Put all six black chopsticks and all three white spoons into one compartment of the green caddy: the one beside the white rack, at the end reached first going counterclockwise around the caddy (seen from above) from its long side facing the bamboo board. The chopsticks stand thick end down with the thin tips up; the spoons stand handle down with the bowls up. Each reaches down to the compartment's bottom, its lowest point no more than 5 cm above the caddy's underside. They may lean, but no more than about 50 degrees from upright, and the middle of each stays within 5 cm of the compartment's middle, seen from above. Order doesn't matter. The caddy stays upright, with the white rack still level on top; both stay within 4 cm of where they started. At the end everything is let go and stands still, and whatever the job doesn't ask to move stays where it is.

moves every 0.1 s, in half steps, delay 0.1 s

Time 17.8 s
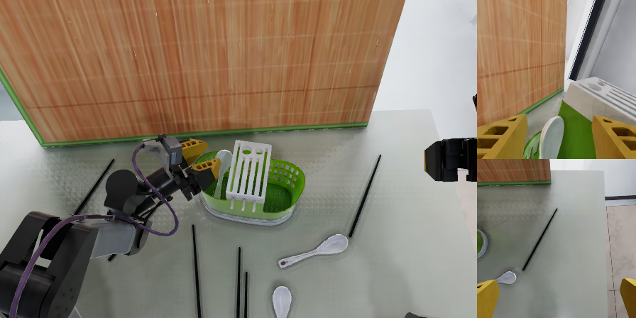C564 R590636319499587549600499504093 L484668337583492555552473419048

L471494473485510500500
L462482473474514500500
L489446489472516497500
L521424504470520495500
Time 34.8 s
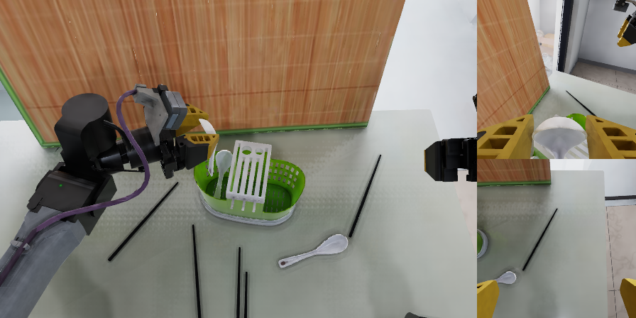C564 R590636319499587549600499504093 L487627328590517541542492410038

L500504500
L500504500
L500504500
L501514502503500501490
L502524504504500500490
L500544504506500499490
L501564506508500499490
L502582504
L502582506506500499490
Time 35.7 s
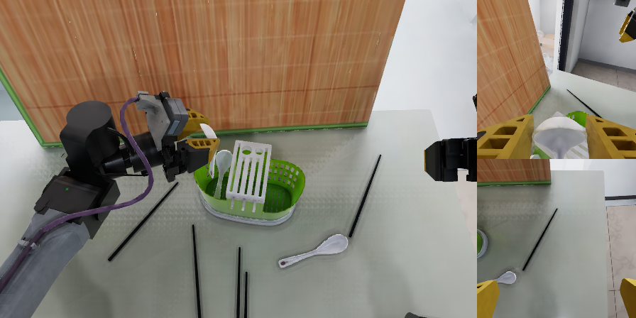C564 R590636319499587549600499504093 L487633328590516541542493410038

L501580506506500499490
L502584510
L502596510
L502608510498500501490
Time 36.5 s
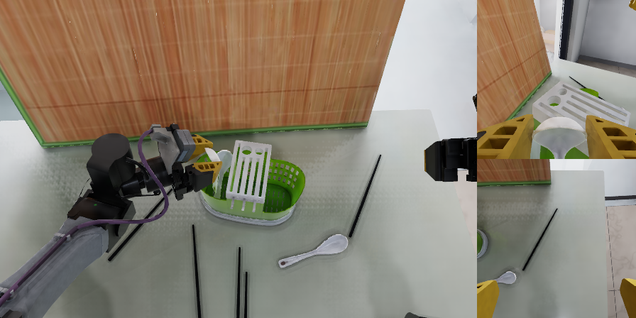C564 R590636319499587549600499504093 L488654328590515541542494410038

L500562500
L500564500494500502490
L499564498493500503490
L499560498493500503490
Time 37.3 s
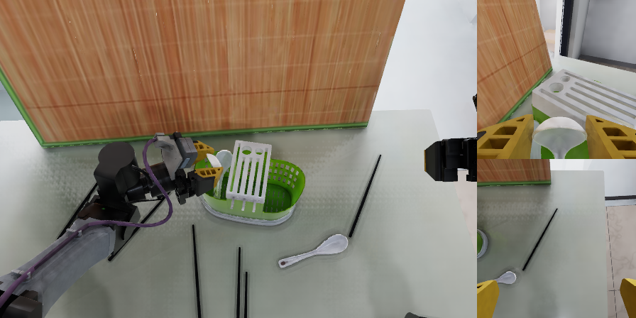C564 R590636319499587549600499504093 L488660329590515541542494410038

L498554496493500503490
L498548496493500503490
L498546496493500503490
L498546494493500503490
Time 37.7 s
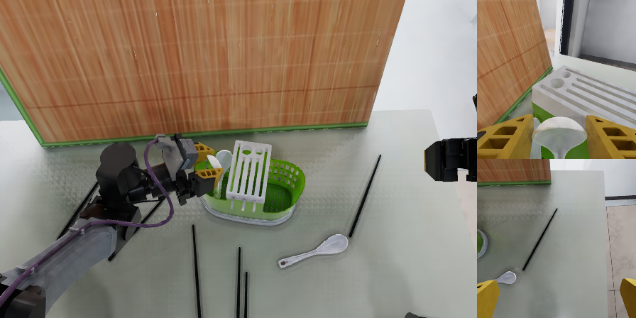C564 R590636319499587549600499504093 L488661329590515541542494410038

L498546494493500503490
L498540496493500503490
L499522498
L500506500
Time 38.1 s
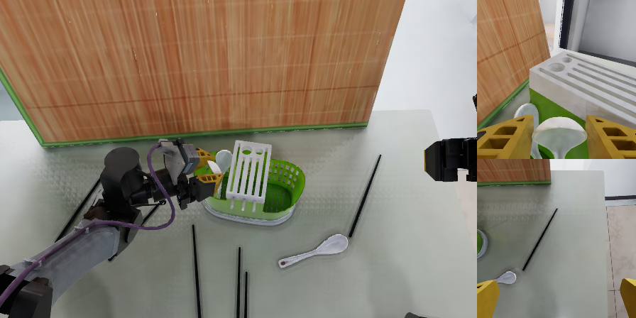C564 R590636319499587549600499504093 L488667328590518540542491410038

hold
hold
hold
hold
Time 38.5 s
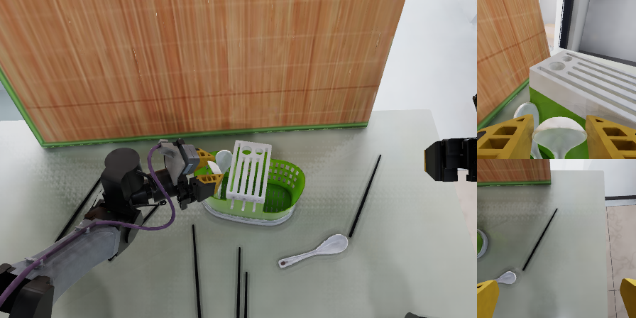C564 R590636319499587549600499504093 L488667328590517540542491410038

L500502500500500500514
L500502500500500500512
L500500500500500500510
hold
hold
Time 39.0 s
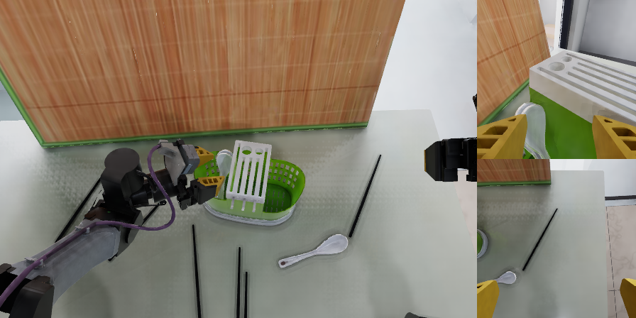C564 R590636319499587549600499504093 L488667328590517540542492410049

hold
L490500491496502502500
L480498483494504501500
L462490477480502500500
L453478470469502498500
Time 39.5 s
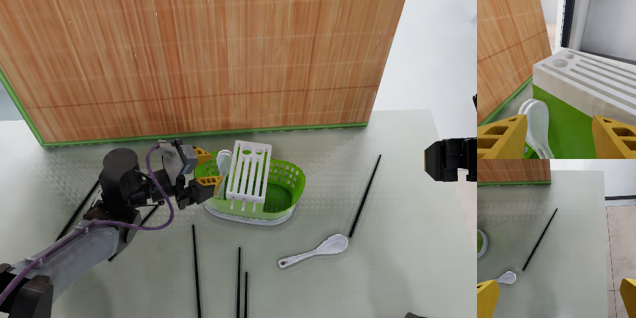C564 R590636319499587549600499504093 L486668329589518541544491410049

L473438492468502496500
L499410518471502493500
L531400532473504494500
L546410531473506494500
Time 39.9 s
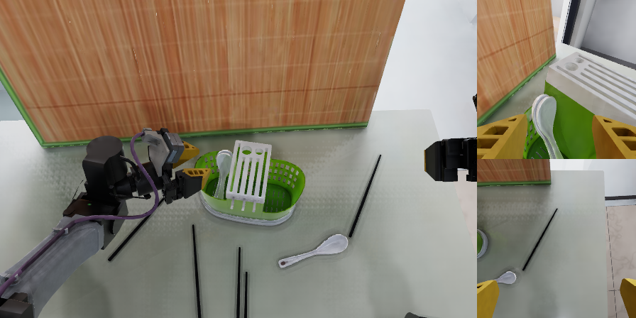C564 R590636319499587549600499504093 L481660331588522542546482413049

L561440520469508498500
L571466513466508501500
L576476509468506507500
L576474505473504509500
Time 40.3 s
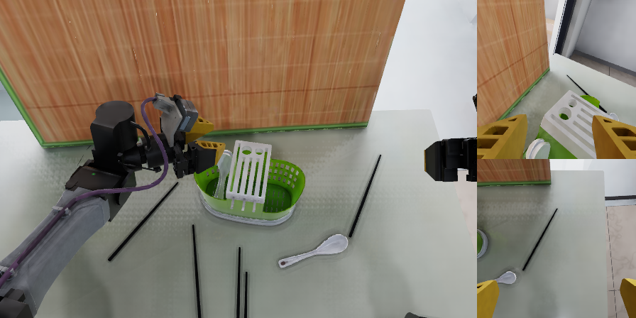C564 R590636319499587549600499504093 L490649336590523537542476412049

L578474499478504509500
L578478495479504511500
L579486491479504513500
L579490486483504516500
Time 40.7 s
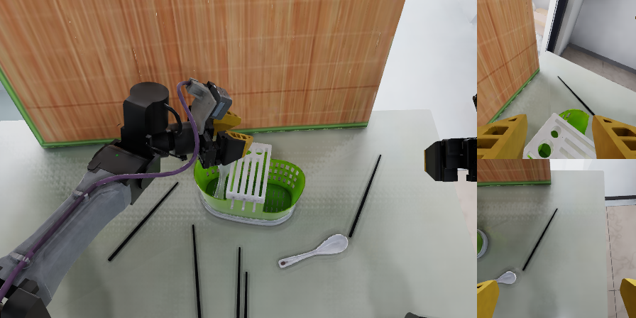C564 R590636319499587549600499504093 L503645337590529531539473412049

L578496478486504517500
L578500473486506519500
L576506470489506520500
L574508469492506521500
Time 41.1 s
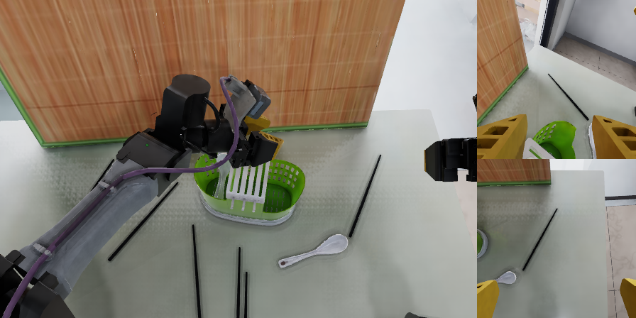C564 R590636319499587549600499504093 L516644334589537525537472411049

L570514461492506523500
L568516460495506524500
L564520457495506524500
L561524454498508525500
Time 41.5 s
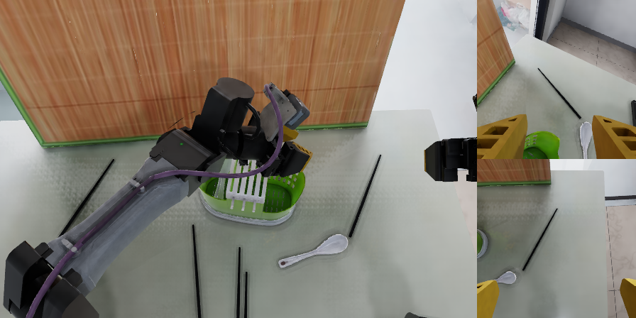C564 R590636319499587549600499504093 L529647329586546520535474410049

L558530452497508528500
L555534451497506528500
L551538450497506529500
L546542450497506529500
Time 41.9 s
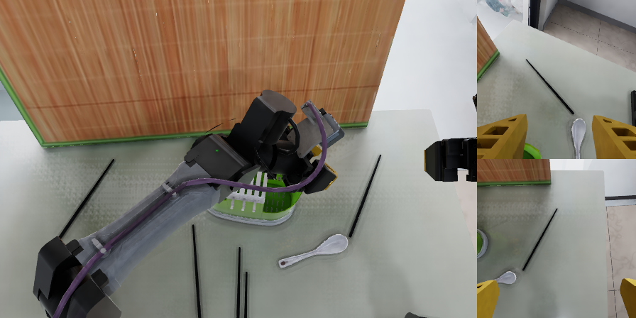C564 R590636319499587549600499504093 L539652322581556516534477409049

L540546450498504531500
L535550450499504533500
L531556450500504535500
L527558451500502535500
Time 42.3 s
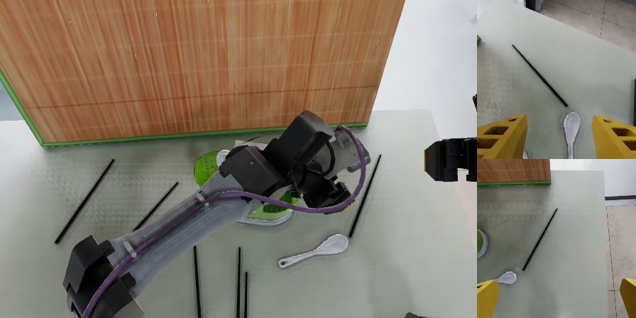C564 R590636319499587549600499504093 L547660315573567513533481408049

L519564453500502537500
L514568455499500539500
L511568459501500539500
L507570460501500539500
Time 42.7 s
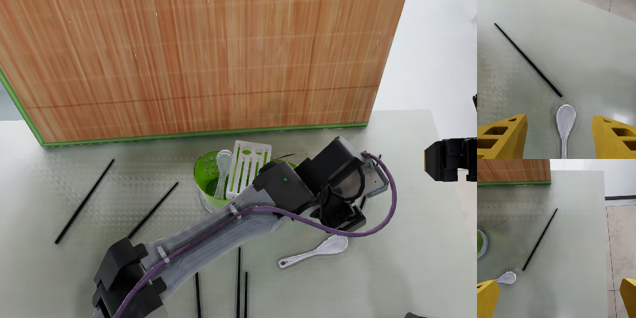C564 R590636319499587549600499504093 L553671308562578511533487407049

L500572463504500540500
L497572467506502541500
L492548475505500533500
L488544481507502532500
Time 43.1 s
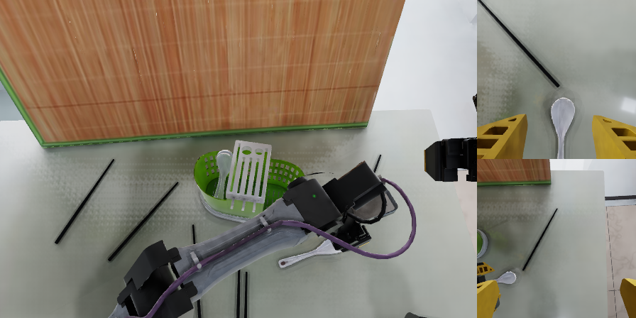C564 R590636319499587549600499504093 L555683303548587512534494406049

L484538487508502529500
L486538488508502529500
L485534485505502526500
L486528487506502524500
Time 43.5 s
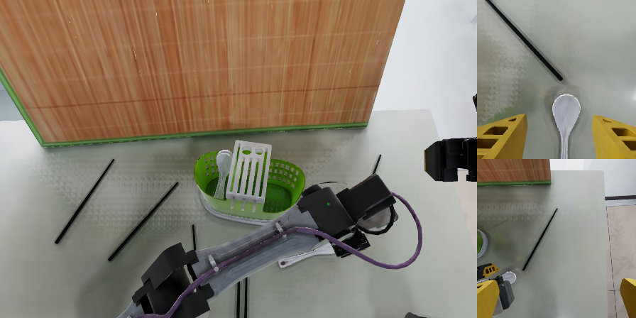C564 R590636319499587549600499504093 L555690302538591515534502406049

L482522488506502524500
L483516492507502521500
L484516494507502521500
L483520490505504522500
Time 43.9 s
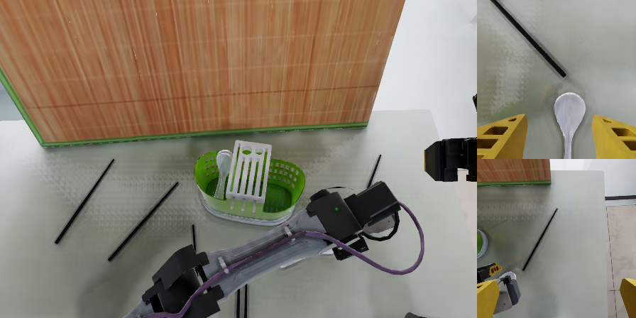C564 R590636319499587549600499504093 L554694302532593518533507406049

L483520490504504520500
L483520490504504520500
L485512489503502516500
L488506488502502514500
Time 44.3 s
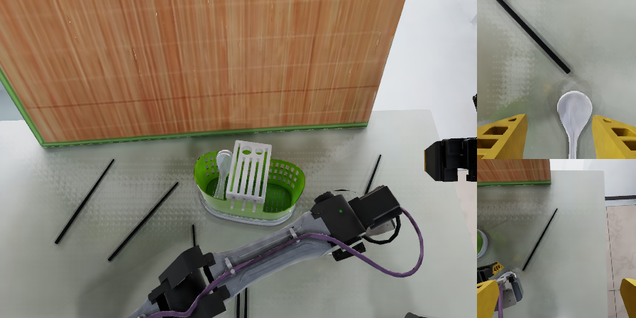C564 R590636319499587549600499504093 L554697303527594520531511406049

L487502486500502511500
L489498485500502511500
L487500486499502509500
L487500486499500509500
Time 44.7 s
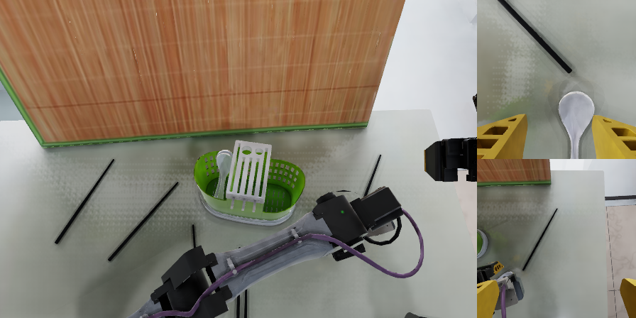C564 R590636319499587549600499504093 L553697303525594521531513406049

L490500487499500509500
L492500491499500507500
L495500498
L494504501
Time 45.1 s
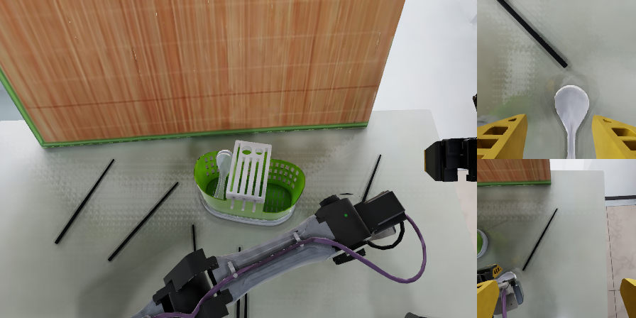C564 R590636319499587549600499504093 L553697301523595521530514405049

L496504502
L499502503
L502500504
L502498504
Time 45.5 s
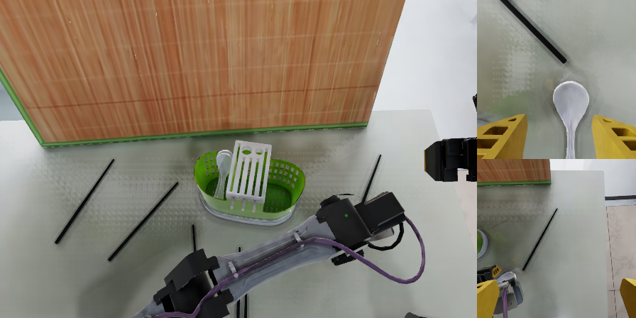C564 R590636319499587549600499504093 L552697300521596520529514405049

L502498504
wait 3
L512516497500498496507
L522530495502496495507
L520532496502496495500
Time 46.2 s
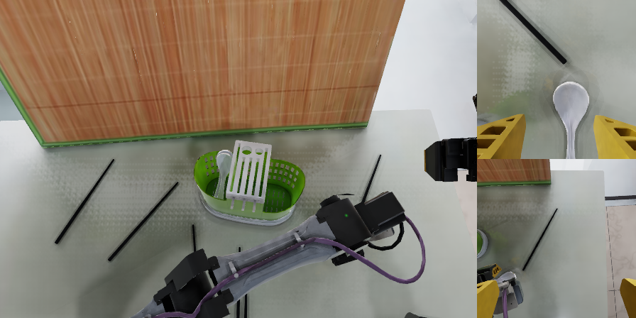C564 R590636319499587549600499504093 L552697301521595521530514405053

L515544494
L509550492
L508548494
L511540495500500500500
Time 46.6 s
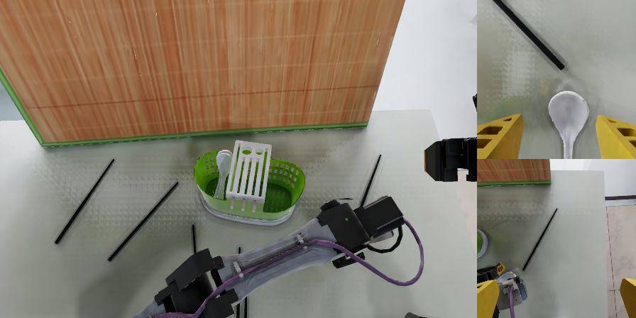C564 R590636319499587549600499504093 L553702300522595521531514406055

L512530497
L509532496
L509526496
L510522498
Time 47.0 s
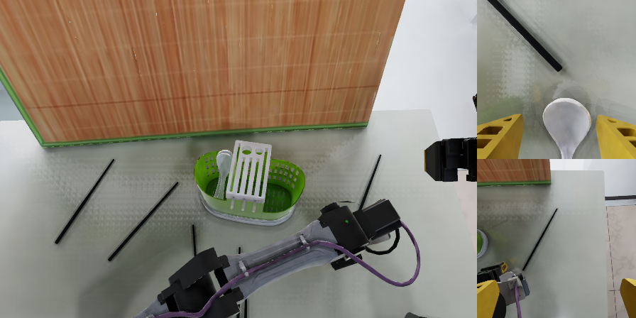C564 R590636319499587549600499504093 L553706300520596520530514406055

L507526497
L505526496
L505520496
L505516496
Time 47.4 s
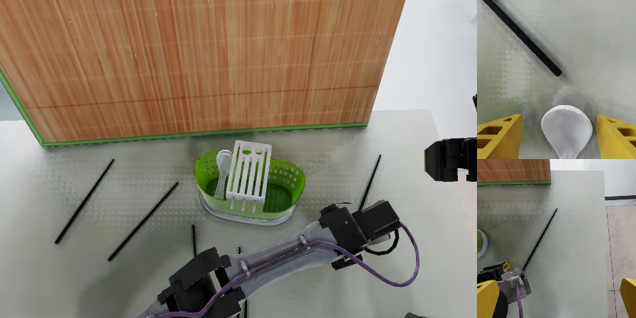C564 R590636319499587549600499504093 L554708301521595521531514406055

L502518495
L502518495
L502514495
L503506497
